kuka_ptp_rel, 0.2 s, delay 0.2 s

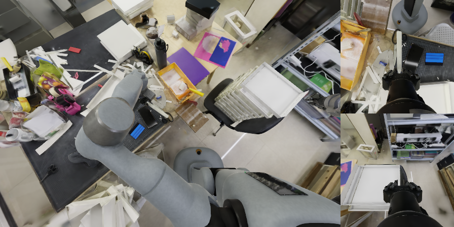R joints 64 13 -108 117 151 -1 77, 449 -474 220, 36 -40 -85, -74 -67 0, 24. L joints 130 44 -43 -74 -19 -29 43, 481 465 58, -4 -4 -100, -81 59 1, 22. Camera 200 311 872, 25 0 -97, 1 -100 0

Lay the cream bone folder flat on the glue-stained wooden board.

R: GRIP(25.5)
L: PTP_REL {A1 -0.45, A2 0.05, A3 -0.05, A4 -1.14, A5 -0.03, A6 0.96, A7 0.08}
L: GRIP(0.0)
